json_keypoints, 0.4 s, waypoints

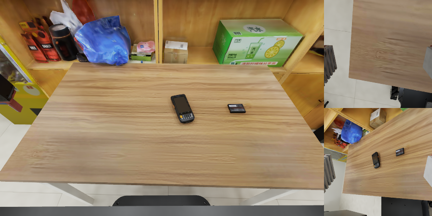R 273 -688 555, 67 54 -51, 1 -70 -72, 70. L 400 460 216, 19 12 -98, 11 -99 -10, 70. Base. Head 0 50. Camera 108 -2 559, 64 0 -76, 0 -100 0
{"right": {"points": [192.6, -752.4, 617.1, 272.3, -656.4, 587.7, 273.4, -719.3, 523.3]}, "left": {"points": [377.8, 445.8, 333.0, 405.0, 415.7, 211.4, 395.3, 504.7, 220.5]}, "base": [0.0, 0.0, 0.000], "head": [0.000, 0.870]}

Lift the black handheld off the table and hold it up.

{"right": {"points": [192.1, -752.1, 617.1, 272.1, -656.4, 587.8, 273.2, -719.2, 523.5]}, "left": {"points": [377.8, 445.8, 333.1, 405.3, 415.5, 211.7, 395.5, 504.6, 220.6]}, "base": [19.2, -3.7, -0.001], "head": [0.000, 0.867]}
